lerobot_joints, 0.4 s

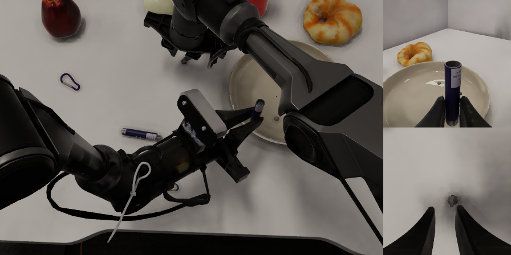R joints 40 150 -137 -1 65 57, 443 55 44, 19 16 -97, -28 -94 -21, 18. L joints -55 120 -38 0 -67 3, 283 -65 108, 59 -78 -21, -80 -60 -1, 11. Camera -9 -8 715, 41 5 -91, 7 -100 -2
{"right_j1.pos": 40.4, "right_j2.pos": 149.9, "right_j3.pos": -136.8, "right_j4.pos": -1.1, "right_j5.pos": 65.5, "right_j6.pos": 56.7, "right_grip.pos": 18, "left_j1.pos": -55.4, "left_j2.pos": 120.2, "left_j3.pos": -38.1, "left_j4.pos": 0.4, "left_j5.pos": -67.1, "left_j6.pos": 2.8, "left_grip.pos": 11}

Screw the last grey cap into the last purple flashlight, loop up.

{"right_j1.pos": 40.3, "right_j2.pos": 153.9, "right_j3.pos": -142.3, "right_j4.pos": -1.2, "right_j5.pos": 68.6, "right_j6.pos": 56.6, "right_grip.pos": 18, "left_j1.pos": -55.4, "left_j2.pos": 120.2, "left_j3.pos": -38.1, "left_j4.pos": 0.4, "left_j5.pos": -67.1, "left_j6.pos": 2.8, "left_grip.pos": 0}
